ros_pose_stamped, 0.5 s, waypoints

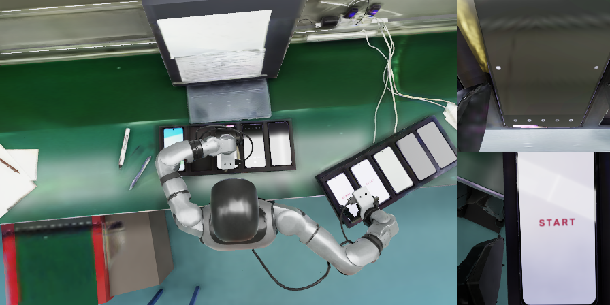R 26 -401 91, 43 20 -88, 42 -91 0, 79. L 273 17 32, 24 0 -97, 2 100 0, 79. Camera 40 26 1257, 15 -1 -99, -7 -100 0
right_pose: {position: {x: 0.0258, y: -0.4008, z: 0.0909}, orientation: {x: -0.946, y: -0.210, z: -0.241, w: 0.052}}
right_gripper: {position: 0.0791}
left_pose: {position: {x: 0.2731, y: 0.0168, z: 0.0324}, orientation: {x: 0.009, y: 0.992, z: 0.001, w: 0.122}}
left_gripper: {position: 0.0794}

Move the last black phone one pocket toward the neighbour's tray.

right_pose: {position: {x: 0.0258, y: -0.4007, z: 0.0909}, orientation: {x: -0.946, y: -0.210, z: -0.241, w: 0.053}}
right_gripper: {position: 0.0798}
left_pose: {position: {x: 0.2756, y: 0.0684, z: 0.0585}, orientation: {x: 0.008, y: 0.992, z: 0.004, w: 0.122}}
left_gripper: {position: 0.0798}
